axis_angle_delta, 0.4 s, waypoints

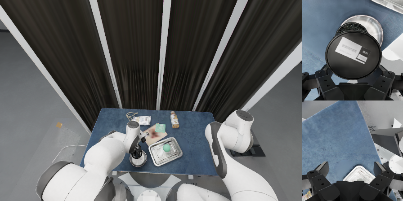R 302 -389 329, 1 0 -100, -91 42 -1, 85. L 290 151 122, -17 8 -98, -73 -68 7, 72. Camera -42 9 1133, 64 2 -77, 5 -100 1

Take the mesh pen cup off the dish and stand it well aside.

right position: 0.0 0.0 0.0
left position: 10.4 6.9 0.4; rotation: -0.02 0.04 1.00 16.2; gripper: 3.2
